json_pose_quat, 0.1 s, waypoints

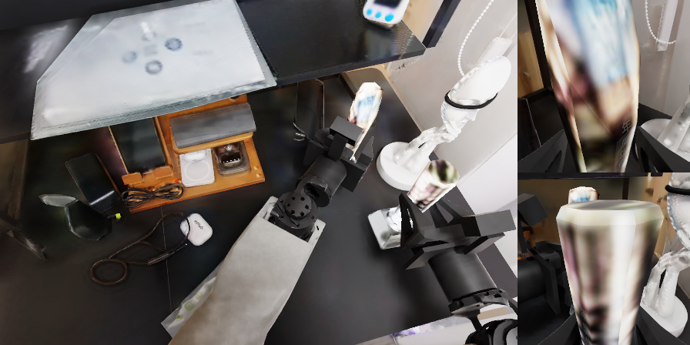R 453 -199 143, 98 18 -7, 18 -98 -1, 37. L 600 -138 108, 80 -60 -6, -60 -80 0, 56. Camera 241 43 562, 53 -1 -85, -1 -100 0
{"right": {"position": [0.453, -0.199, 0.143], "rotation": [0.064, -0.729, -0.065, -0.679], "gripper": 0.037}, "left": {"position": [0.600, -0.138, 0.108], "rotation": [0.218, 0.691, -0.227, 0.651], "gripper": 0.056}}

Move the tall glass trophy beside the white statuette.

{"right": {"rotation": [0.064, -0.729, -0.064, -0.679], "gripper": 0.000}, "left": {"position": [0.600, -0.138, 0.109], "rotation": [0.218, 0.689, -0.227, 0.653], "gripper": 0.062}}
